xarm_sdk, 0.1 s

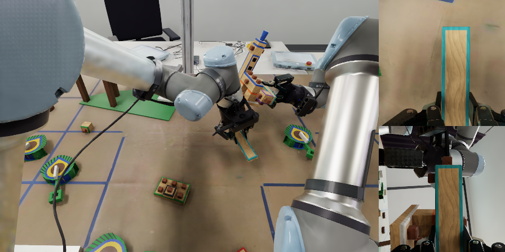R 574 -273 191, -25 91 33, 9 -32 94, 32. L 443 -190 77, 5 -32 -95, -29 90 -32, 32. Camera -67 -31 587, 74 2 -67, 2 -100 -1
right.set_servo_cartesian([574.1, -273.1, 191.5, 70.5, -0.1, -164.8])
right.set_gripper_position(310)
left.set_servo_cartesian([443.5, -190.4, 77.3, -161.2, -2.6, -163.1])
left.set_gripper_position(310)

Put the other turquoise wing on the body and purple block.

right.set_servo_cartesian([574.2, -273.3, 191.6, 70.5, -0.1, -164.8])
right.set_gripper_position(4)
left.set_servo_cartesian([466.9, -178.7, 147.7, -139.7, -2.3, -162.8])
left.set_gripper_position(0)
